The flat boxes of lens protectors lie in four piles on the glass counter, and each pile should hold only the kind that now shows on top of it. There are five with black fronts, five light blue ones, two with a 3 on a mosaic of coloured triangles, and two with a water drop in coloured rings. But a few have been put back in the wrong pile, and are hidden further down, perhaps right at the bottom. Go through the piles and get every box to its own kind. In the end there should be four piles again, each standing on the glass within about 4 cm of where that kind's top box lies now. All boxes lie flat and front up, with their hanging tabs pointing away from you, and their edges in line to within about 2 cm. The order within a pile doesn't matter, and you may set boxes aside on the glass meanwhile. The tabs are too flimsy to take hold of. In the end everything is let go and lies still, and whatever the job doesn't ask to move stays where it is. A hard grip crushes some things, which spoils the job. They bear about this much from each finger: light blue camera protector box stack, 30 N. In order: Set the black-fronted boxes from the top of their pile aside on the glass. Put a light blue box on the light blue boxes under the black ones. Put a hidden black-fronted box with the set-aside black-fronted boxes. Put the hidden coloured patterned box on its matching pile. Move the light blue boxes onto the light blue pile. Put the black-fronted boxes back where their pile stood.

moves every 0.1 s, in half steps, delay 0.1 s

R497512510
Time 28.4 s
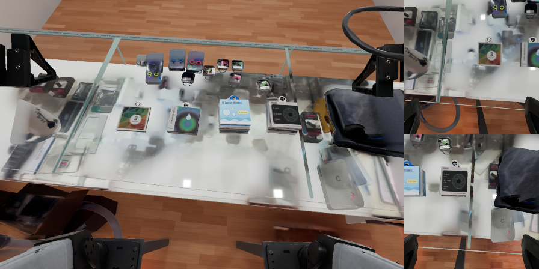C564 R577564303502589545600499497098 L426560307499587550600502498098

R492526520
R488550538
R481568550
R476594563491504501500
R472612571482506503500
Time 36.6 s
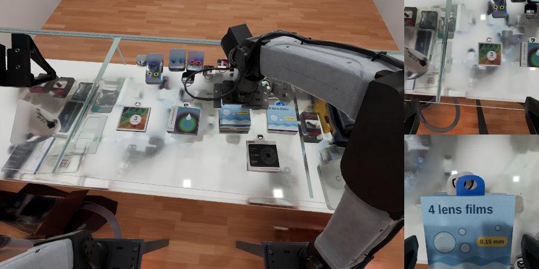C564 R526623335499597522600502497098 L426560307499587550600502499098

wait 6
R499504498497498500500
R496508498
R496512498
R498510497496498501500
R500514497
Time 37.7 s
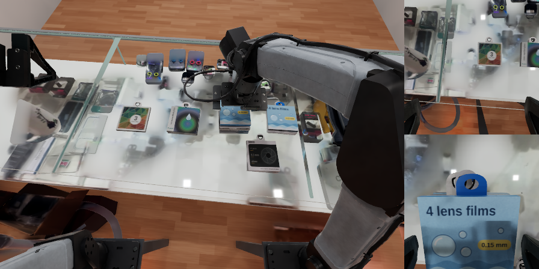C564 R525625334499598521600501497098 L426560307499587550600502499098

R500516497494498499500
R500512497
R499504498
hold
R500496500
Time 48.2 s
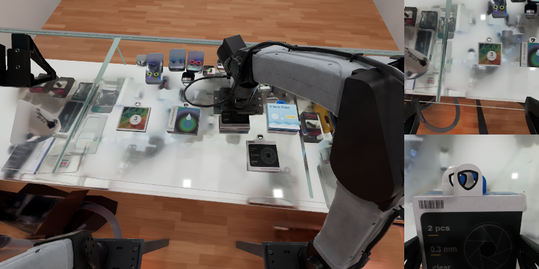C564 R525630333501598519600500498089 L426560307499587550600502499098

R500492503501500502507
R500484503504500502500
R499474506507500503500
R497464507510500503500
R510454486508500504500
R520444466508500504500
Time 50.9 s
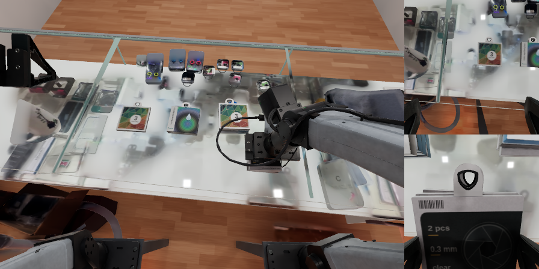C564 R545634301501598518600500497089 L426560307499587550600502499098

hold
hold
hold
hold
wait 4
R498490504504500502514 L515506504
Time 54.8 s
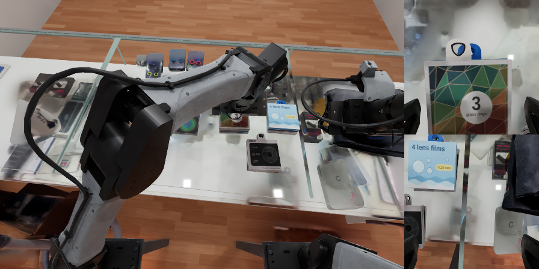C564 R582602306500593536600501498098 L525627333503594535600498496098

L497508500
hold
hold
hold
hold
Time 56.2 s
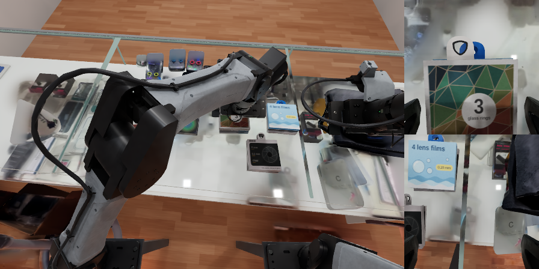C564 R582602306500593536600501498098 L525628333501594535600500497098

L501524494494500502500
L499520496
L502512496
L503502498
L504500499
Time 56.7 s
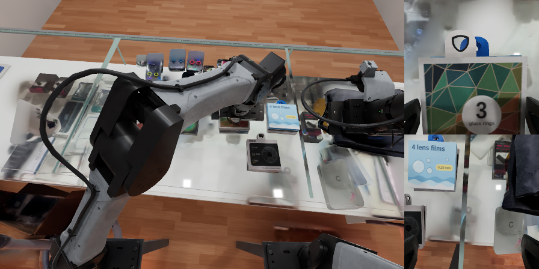C564 R582602306500593536600501498098 L524631333499594533600502497098

hold
L504502499
L504500499
hold
hold
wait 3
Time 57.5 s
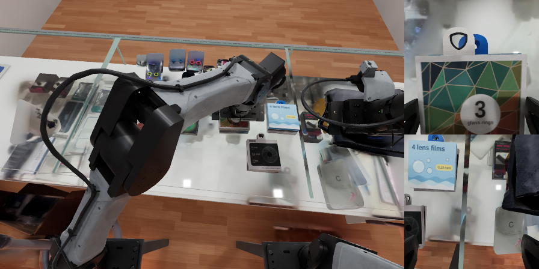C564 R582602306500593536600501498098 L525632332500595532600501497098

hold
L500498503502500499495
L500498503502500499495
L501492502502500499494
L502484503502500496494
L503474505504500495495
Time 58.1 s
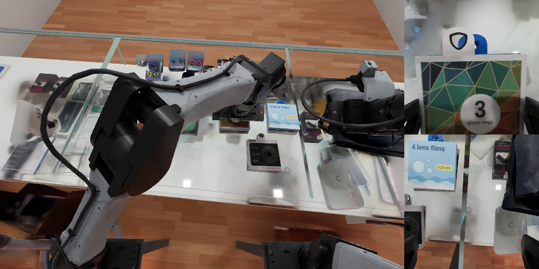C564 R582602306500593536600501498098 L525632332500595532600501497095

L503462505507500493495
L482454505507500493507
L457444505505500494500
L405444501504500495500
L362444509507502495500
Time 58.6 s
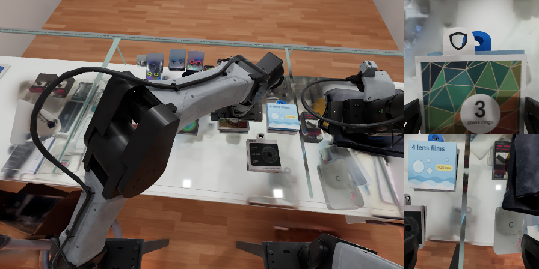C564 R582602306500593536600501498098 L520630331501595532600499497095

L333452512506504498500
L329462507503508500500
L334472499501514502500
L337478494500516503500
L340478495500518503500
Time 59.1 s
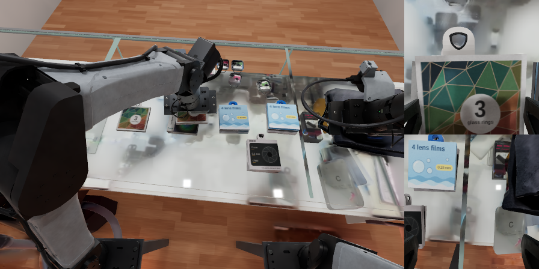C564 R582602306500593536600501498098 L485626334501595532600499501095

L341478497501518502500
L343484495503518500500
L345490494504518499500
L377516491504518499500
L408538491504518499500
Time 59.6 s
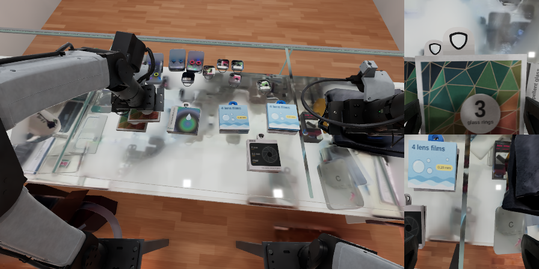C564 R582602306500593536600501498098 L450627336500595532600500501095

L454544486503518500500
L480542485500516500500
L493534483497512500500
L495532482494508499500
L496522483496506501500
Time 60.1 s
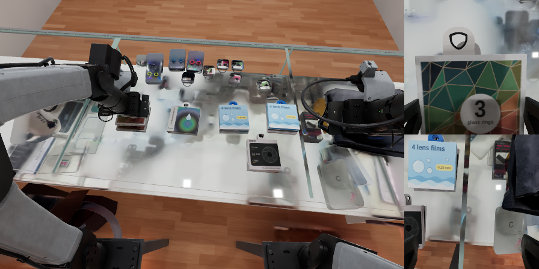C564 R582602306500593536600501498098 L444633336502594533600500494095

L495516486
L495512486
L495512486
L495512486
L495512486
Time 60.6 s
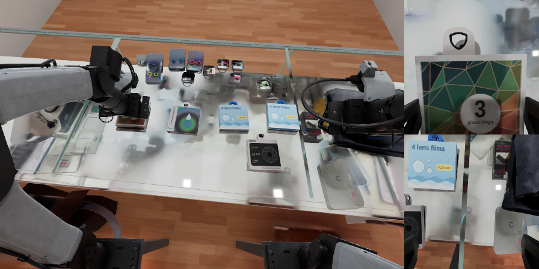C564 R582602306500593536600501498098 L444634336502594533600500493095

L496508488
L498504494
hold
hold
hold
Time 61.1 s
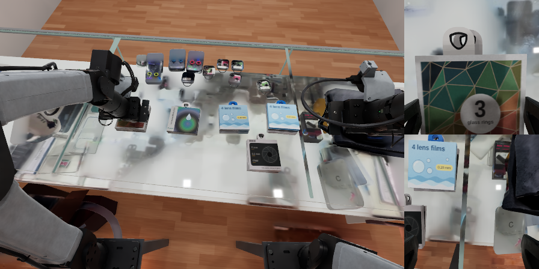C564 R582602306500593536600501498098 L444636334503595532600500492095

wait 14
R492506513 L500488503503500498514
R484514526 L501478504506498498500
R470526551497502500500 L501464509510498498500
R456536570 L501454512514500500500
R444552591490510500500 L497442500510498500500
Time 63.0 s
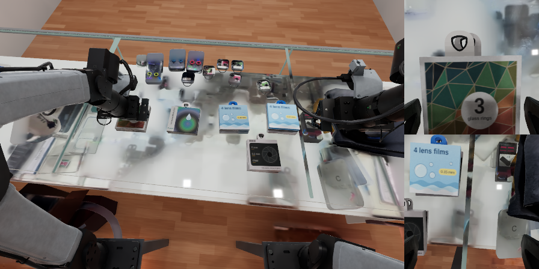C564 R578606313498594535600502500098 L444632335504593535600499492098

R438562600483516500500 L494434487
R442574599483518500500 L485416457
R449580592487520499500 L475398440504494502500
R466570560492516499500 L470392423504492502500
R478560535499512498500 L469402414502492503500
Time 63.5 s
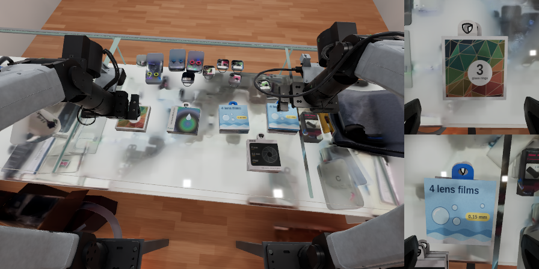C564 R566622332499598522600502495098 L441615324503594535600499495098

R489538515502508499500 L473428424501494504500
R491530504 L476446438
R491530491 L482466457
R492528486494500499500 L485478464
R493524483493500497500 L492490481
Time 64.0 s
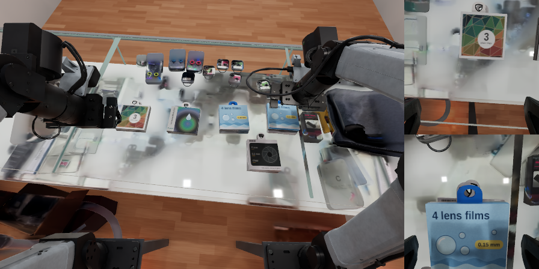C564 R565625335500597525600502491098 L436602310501593536600500499098

R494522485493500497500 L496496491
R494522485 L498502497
R495522486 L498502497
R496518488 L496502498
R497512492 L496502498
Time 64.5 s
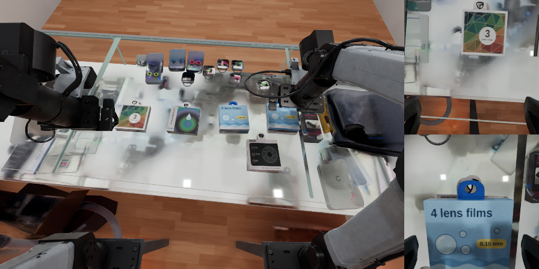C564 R564628334501597523600501491098 L436602309501593536600500498098

R499504496
hold
hold
hold
R500504500
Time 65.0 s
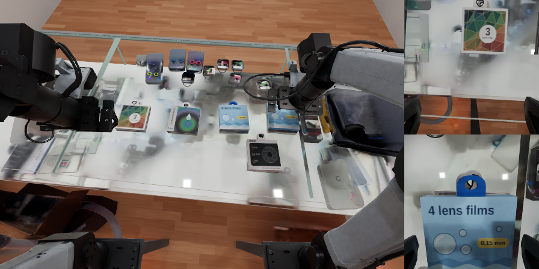C564 R564628333501597522600501491098 L436602309501593536600500498098

R499508498498498501500
R498510497
R498514497496498501500
R499520496493498500500
R498524494491498501500
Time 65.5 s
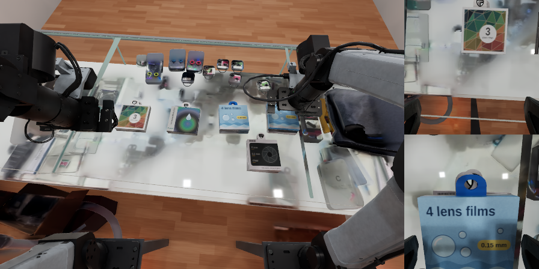C564 R564630333501598521600501491098 L436602309501593536600500498098

R498522494493498500500
R499520496494498502500
R499512496
R499508498
hold
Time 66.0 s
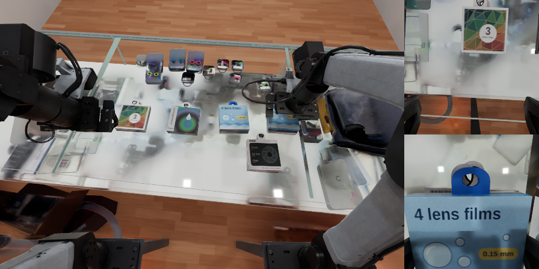C564 R564634332501599517600500491098 L436602309501594535600500498098

hold
hold
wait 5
R501498502500500500495
R500498500500500500495
R500490503503500500494
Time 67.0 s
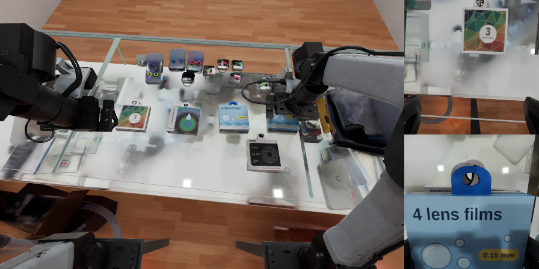C564 R564634332501599516600500492094 L436602309501593536600500498098

R501484504504500499494
R500472507507502500494
R502462510512502499495
R484446509512500499495
R465430510510500500507
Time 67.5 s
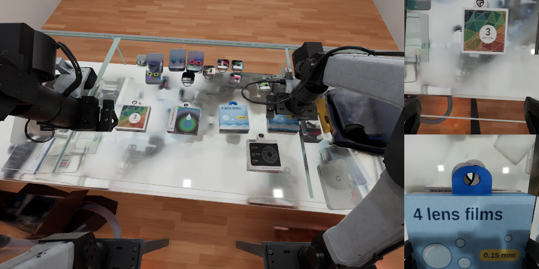C564 R564634332501599517600500492092 L436602309501593536600500498098

R418428511507498500500
R377430520510496500500
R352442523510496500500
R349460518504500499500
R377488516503506498500
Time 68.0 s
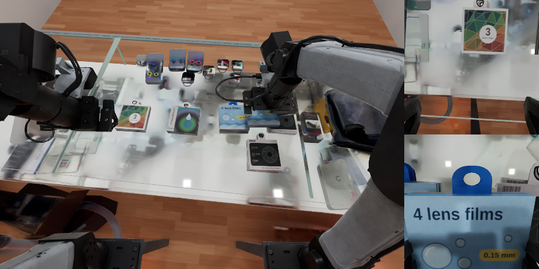C564 R539626332498599515600502502092 L436602309501593536600500498098

R403510512503510498500
R447518508505512497500
R473516514508512497500
R491508516508510497500
R499508508505508497500
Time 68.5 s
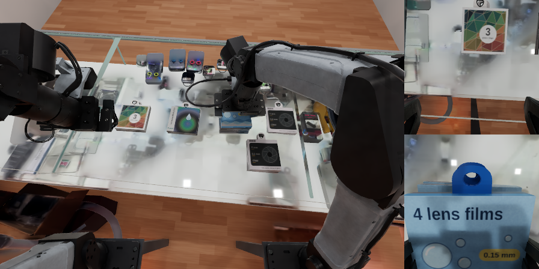C564 R526631332498599515600502501092 L436602309501593536600500498098

R501504504504506495500
R501502502502506496500
R502500499502504496500
hold
R501490502505504497514
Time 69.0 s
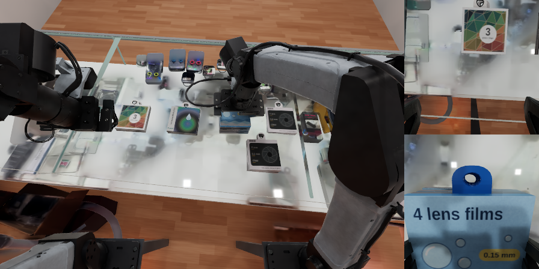C564 R525631333498599515600502499092 L436602309501593536600500498098

R500482503506504498507
R499468506510502500505
R500452510516502501500
R500444510516502501500
R499438508517502503500
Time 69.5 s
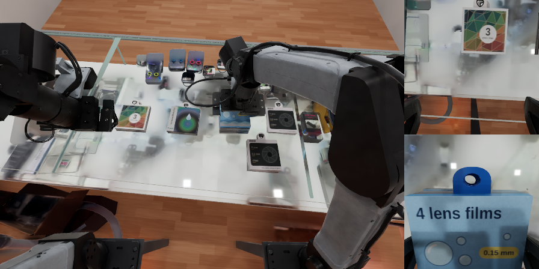C564 R525630333499598518600502499098 L436602309501593536600500498098

R507436493514502502500
R517436476511502502500
R540444438510502500500
R558456408507502500500
R572468391508504497500
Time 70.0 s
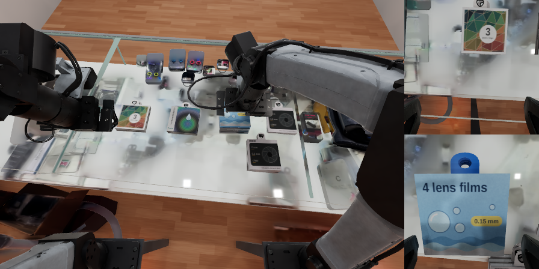C564 R529623323498598520600503499098 L436602309501593536600500498098

R577476390509504499500
R573500402508504497500
R565522418508502497500
R546536451505500497500
R534538476
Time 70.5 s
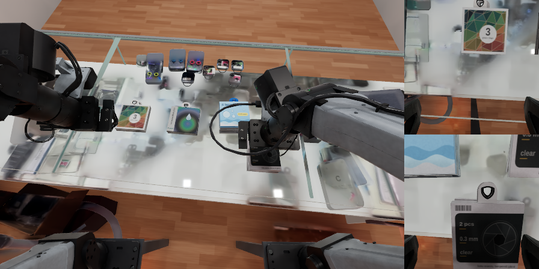C564 R541627303498598522600502497098 L436602309501593536600500498098

R522524497
R517516500
R514506502
R513502501
R512502499
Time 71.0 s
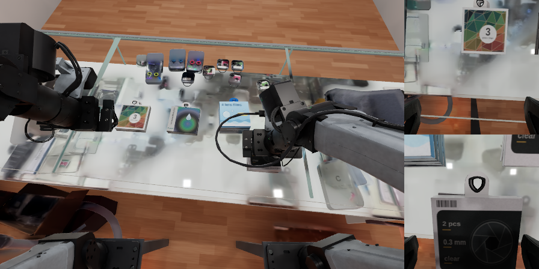C564 R543630303498597524600502498098 L436602309501593536600500498098

R510502500
R510500500
R510500500
R507500500
R504498499
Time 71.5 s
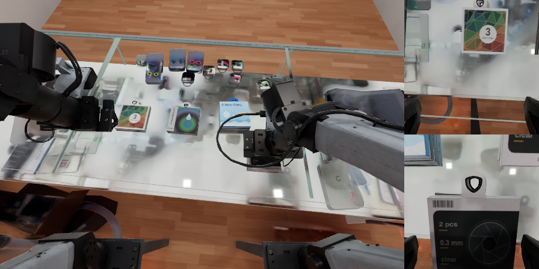C564 R544631302499597523600502498098 L436602309501593536600500498098

R503498500
R503498500
hold
R501496502
R500496503
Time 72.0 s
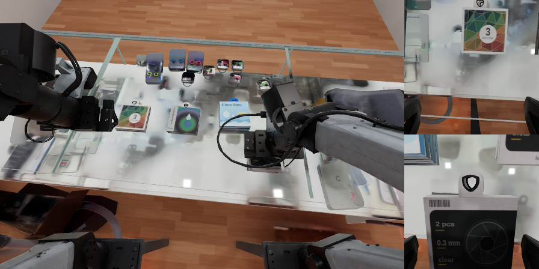C564 R544631302499597524600501497098 L436602309501593536600500498098

R500496503
R498496501
R498496501
R500496503
R498496501
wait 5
R499504498498502501500
R498510497497502502500
R497512495
R498518494493500500500
R499524491490500500500
R499528488487502499500
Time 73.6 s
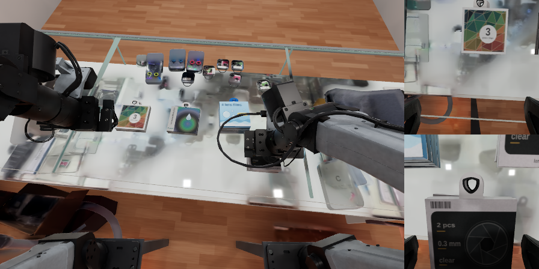C564 R544631303499597524600501497098 L436602309501593536600500498098

R499526488487502499500
R499526488488502501500
R499526488487500499500
R499524488490502500500
R499526488488502501500
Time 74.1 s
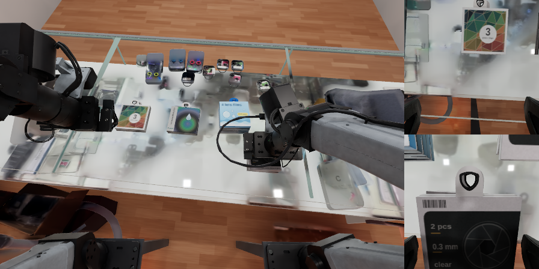C564 R545634302501598520600500497098 L436602309501593536600500498098

R501526487487502499500
R499526488488502501500
R499524488490502500500
R501526487487502499500
R500526486488502501500
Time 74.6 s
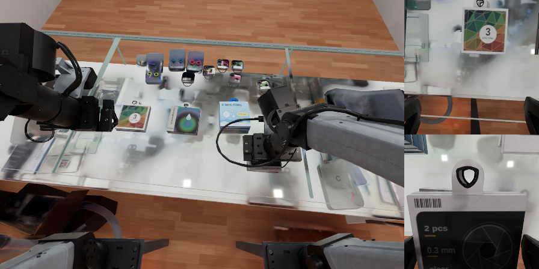C564 R545636301501599517600499497098 L436602309501593536600500498098

R499520488490502500500
R499514491493502500500
R499514491493502500500
R499514491494502502500
R499514491494502502500
R497512492
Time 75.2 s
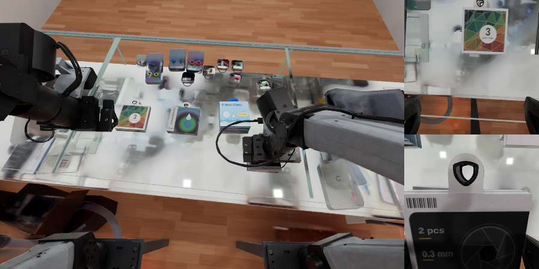C564 R545637300502599514600498497098 L436602309501593536600500498098

R498510494
R499506496
R499502496
R499502498
hold
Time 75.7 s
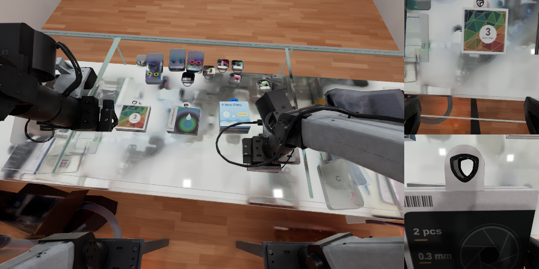C564 R545639299502599513600499497098 L436602309501593536600500498098

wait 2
R500500500500500500495
R501500502499498498495
R501492504503498500494
R500486507506498501494
R498474511511500502494
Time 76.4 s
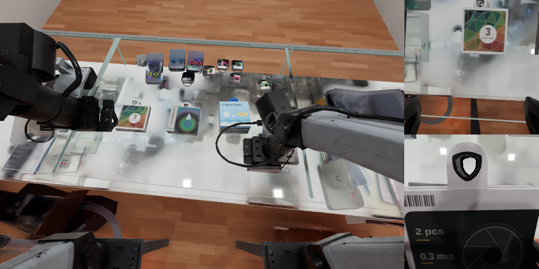C564 R545639299501599512600499496090 L436602309501593536600500498098

R497462517515500504494
R497438517515498504495
R496420512511498502495
R498380514508498501507
R492342530514500502500
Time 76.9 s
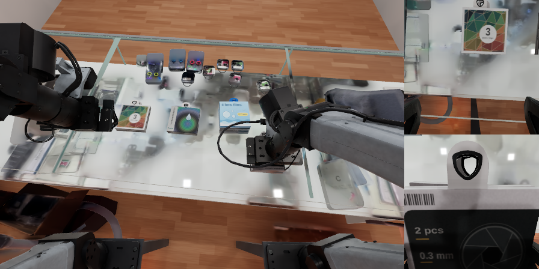C564 R546631296502599510600499496089 L436602309501593536600500498098

R512354577515500504500
R538386610514500502500
R565440631504500499500
R572478630498494497500
R565528618498490497500
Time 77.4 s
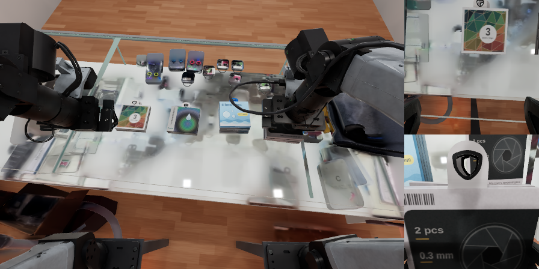C564 R555613316502599512599499490089 L436602309501593536600500498098

R556562605500488500500
R533580567502488499500
R515578543503490500500
R505554518503490500500
R507544500498492501500
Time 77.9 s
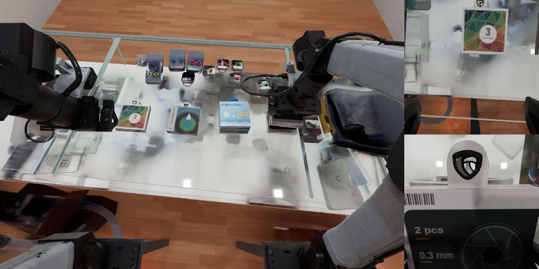C564 R563629331502599513600499492089 L436602309501593536600500498098

R507530495
R503518498
R500510500
R498504501
hold
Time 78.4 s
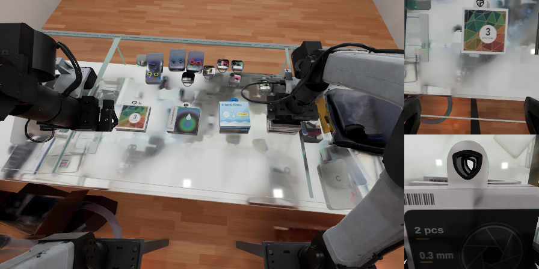C564 R564634330502599512600499493089 L436602309501593536600500498098

hold
hold
R500492503503496500514
R499482506506496498510
R499468508509498499506
R501452512514498500500
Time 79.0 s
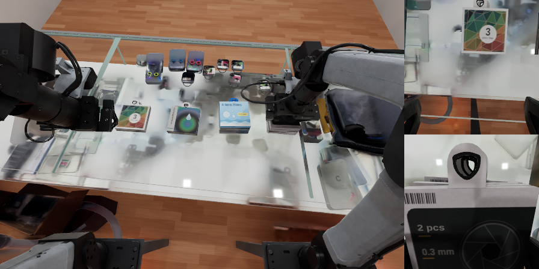C564 R564634330501599512600499494098 L436602309501593536600500498098

R500436514519498499500
R500424517523498498500
R505410497519500499500
R508402477514500500500
R519390433522496499500
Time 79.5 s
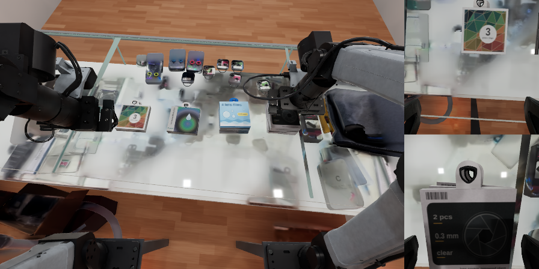C564 R564623329502598519600499494098 L436602309501593536600500498098

R527382403530492501500
R529394392529492499500
R524410402524492500500
R513446425512492499500
R509466443503492500500
